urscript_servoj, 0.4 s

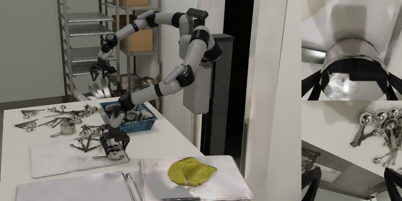R joints -80 66 -87 -78 -24 -22 -53, 440 -424 208, 16 -21 -96, 81 58 1, 89. L joints -49 33 -61 -70 -14 29 -64, 513 224 37, -1 0 -100, -100 -8 1, 82. Camera 873 1698 840, -32 -88 -34, -94 34 0
servoj([-1.3966, 1.1449, -1.5206, -1.3593, -0.4118, -0.3886, -0.9166]) # right
rq_move(4) # right
servoj([-0.8535, 0.5748, -1.0576, -1.2197, -0.2357, 0.5063, -1.1137]) # left
rq_move(22) # left

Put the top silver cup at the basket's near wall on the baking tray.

rq_move(0) # right
servoj([-0.8563, 0.5658, -1.0447, -1.2089, -0.2390, 0.5199, -1.1160]) # left
rq_move(138) # left
